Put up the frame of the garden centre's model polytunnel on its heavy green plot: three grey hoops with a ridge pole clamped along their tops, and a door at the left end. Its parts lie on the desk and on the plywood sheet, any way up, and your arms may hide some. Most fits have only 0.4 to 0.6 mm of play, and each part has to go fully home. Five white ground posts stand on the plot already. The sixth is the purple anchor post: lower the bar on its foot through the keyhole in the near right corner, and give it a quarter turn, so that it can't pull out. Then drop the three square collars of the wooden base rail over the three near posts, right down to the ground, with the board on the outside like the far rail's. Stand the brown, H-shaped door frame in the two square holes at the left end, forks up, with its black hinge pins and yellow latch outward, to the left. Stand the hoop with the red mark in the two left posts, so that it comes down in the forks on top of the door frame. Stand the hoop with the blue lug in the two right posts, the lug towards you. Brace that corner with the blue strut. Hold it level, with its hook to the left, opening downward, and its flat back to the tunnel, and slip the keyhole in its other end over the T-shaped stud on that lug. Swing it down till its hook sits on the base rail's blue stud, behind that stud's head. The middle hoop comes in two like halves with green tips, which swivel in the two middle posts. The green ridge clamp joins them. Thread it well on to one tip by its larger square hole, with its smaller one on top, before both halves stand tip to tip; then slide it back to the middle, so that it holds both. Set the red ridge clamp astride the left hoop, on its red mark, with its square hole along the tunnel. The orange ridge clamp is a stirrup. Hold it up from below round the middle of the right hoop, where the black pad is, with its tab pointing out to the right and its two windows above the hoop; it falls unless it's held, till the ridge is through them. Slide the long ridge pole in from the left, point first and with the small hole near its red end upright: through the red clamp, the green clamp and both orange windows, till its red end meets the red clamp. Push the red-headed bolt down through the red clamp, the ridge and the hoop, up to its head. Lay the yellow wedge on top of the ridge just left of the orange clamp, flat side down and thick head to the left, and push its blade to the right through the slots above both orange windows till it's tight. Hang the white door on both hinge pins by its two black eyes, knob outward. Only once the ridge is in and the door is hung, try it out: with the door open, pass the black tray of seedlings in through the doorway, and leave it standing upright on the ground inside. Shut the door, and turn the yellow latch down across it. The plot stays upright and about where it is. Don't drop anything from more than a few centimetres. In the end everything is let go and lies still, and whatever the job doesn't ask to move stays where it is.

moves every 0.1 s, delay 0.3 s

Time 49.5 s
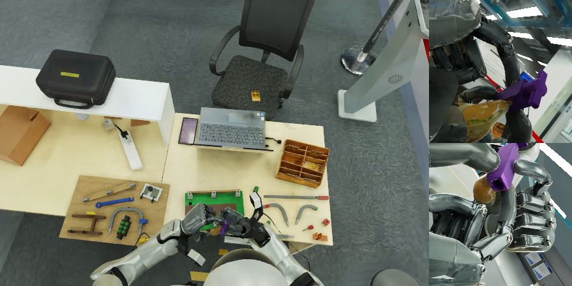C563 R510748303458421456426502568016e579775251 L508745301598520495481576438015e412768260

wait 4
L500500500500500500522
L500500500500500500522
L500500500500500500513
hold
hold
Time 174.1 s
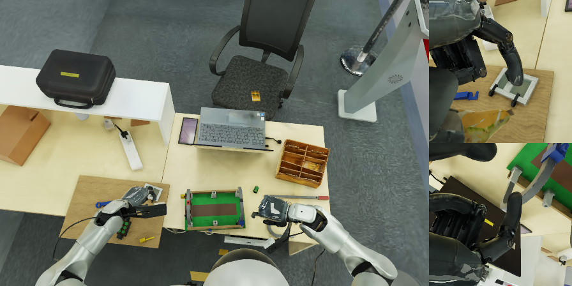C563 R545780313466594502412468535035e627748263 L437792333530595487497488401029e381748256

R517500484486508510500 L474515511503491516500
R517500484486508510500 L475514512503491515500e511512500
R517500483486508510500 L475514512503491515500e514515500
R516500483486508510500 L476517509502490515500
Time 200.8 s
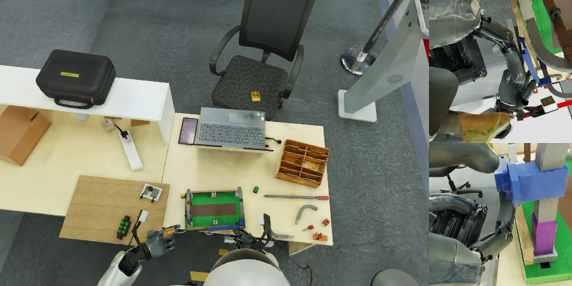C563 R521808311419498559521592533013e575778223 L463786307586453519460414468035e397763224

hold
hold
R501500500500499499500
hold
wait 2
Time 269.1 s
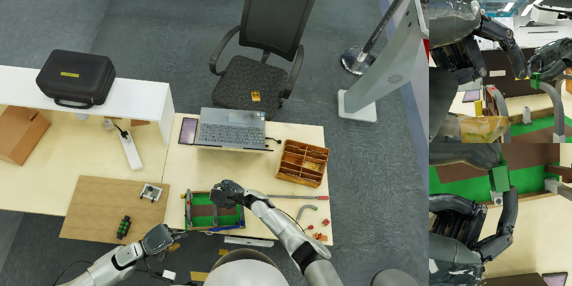C563 R501788336432568474465501594021e582760277 L469782294559576526448560439042e379749241

R501500494
R500500494
R500500494
R501500494
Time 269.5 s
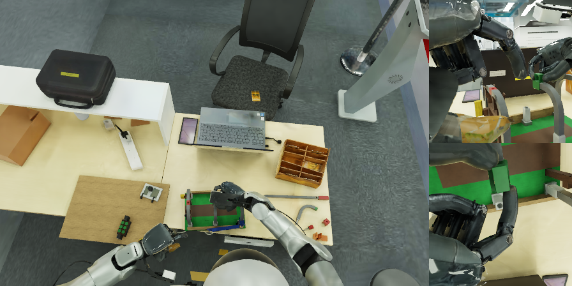C563 R501788334432569474465501594021e583761275 L469782294559576526448560439042e379749241

R501500494
R501500494
R501500496
hold
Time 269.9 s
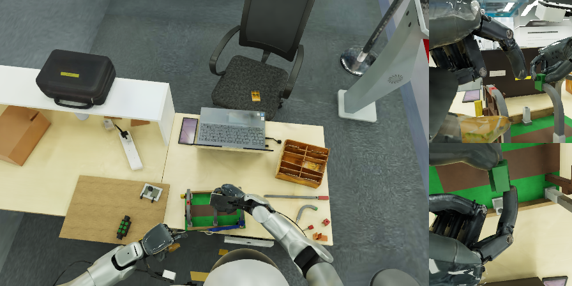C563 R501788332432569474465501594021e584763274 L469782294559576526448560439042e379749241

hold
hold
R500500500500500499520
R500500500500500499520
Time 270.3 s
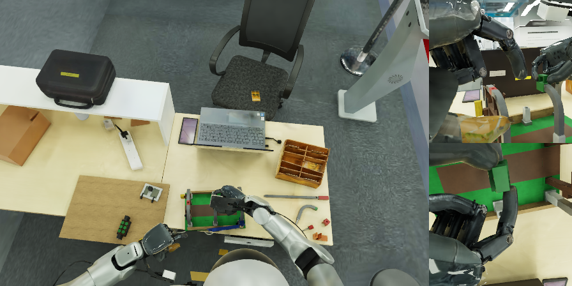C563 R501788330432568474465501594021e585763273 L469782294559576526448560439042e379749241

R500500500500500500514
hold
hold
hold
hold
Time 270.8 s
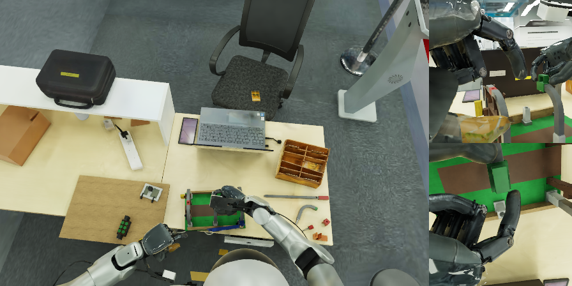C563 R501789330432569474465501594032e585763273 L469782294559576526448560439042e379749241

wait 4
R505487503
R511474505
R520472505503498497492
R526479503506496495492
R532490502508495492500
R536497500509494490500
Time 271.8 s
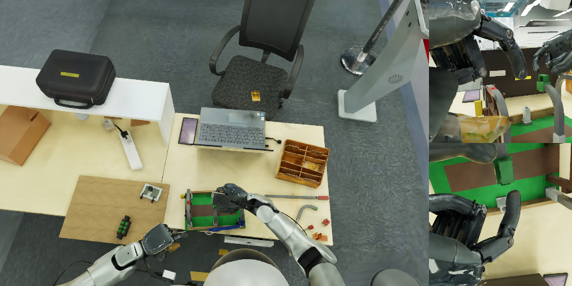C563 R504782331433569473464501593032e588762274 L469782294559576526448560439042e379749241

R529500500507494492500
R529503500507494492500
R533505499509493490500
R529505499507495492500
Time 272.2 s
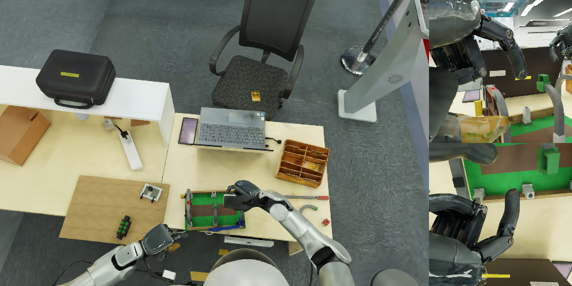C563 R517778331443578476457496590029e598758275 L469782294559576526448560439042e379749241

R528505499507495492500
R532507498508493490500
R529506499507495492500
R529507499507495492500
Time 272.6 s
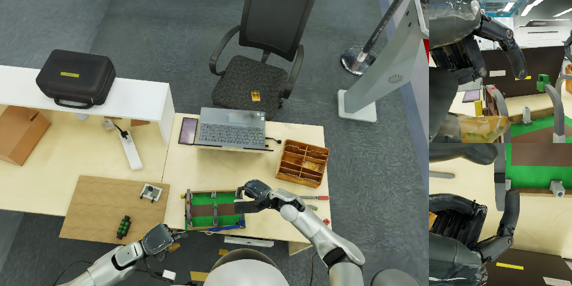C563 R529780331454587481449492585029e607755274 L469782294559576526448560439042e379749241

R532510499508493491500
R530509500507494491500
R529509499507495492500
R531510499508494491500
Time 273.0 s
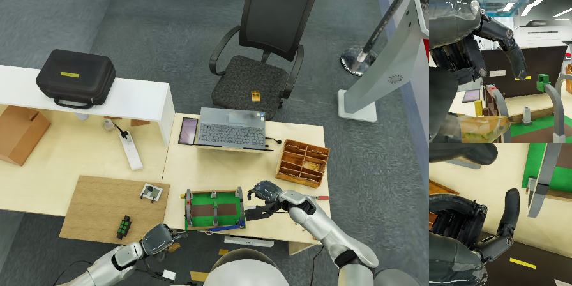C563 R541783330466593487440489579029e616751272 L469782294559576526448560439042e379749241

R530511499507495491500
R529511499507495492500
R531513498508494491500
R529512498507494492500
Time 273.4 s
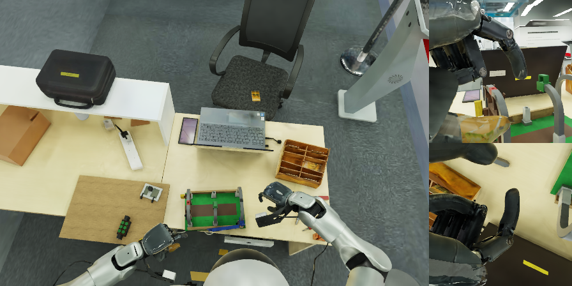C563 R554788330479598495432489572029e623747269 L469782294559576526448560439042e379749241

R529513498507494492500
R532516499508495491500
R531516499506495492500
R530518497506495492500
